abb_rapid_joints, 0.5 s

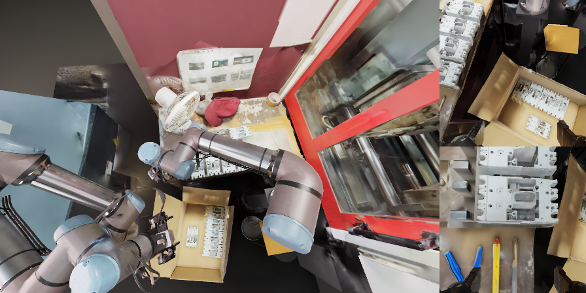R joints 145 -63 84 -104 -95 -34, 271 125 128, 1 -14 -99, -100 0 -1, 88. L joints -42 -135 127 -96 -73 130, -8 131 292, 6 -35 -93, -98 -18 0, 88. Camera 76 -3 974, 31 -14 -94, -17 -98 8
T_ROB_R: MoveAbsJ [144.9,-63.5,84.3,-104.3,-95.1,-34.1], vmax, fine, tool0;
T_ROB_R: g_MoveTo 87.6;
T_ROB_L: MoveAbsJ [-42.3,-135.3,127.4,-95.7,-73.3,130.0], vmax, fine, tool0;
T_ROB_L: g_MoveTo 87.6;

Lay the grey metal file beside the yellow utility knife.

T_ROB_R: MoveAbsJ [145.1,-64.9,81.4,-100.0,-95.0,-34.0], vmax, fine, tool0;
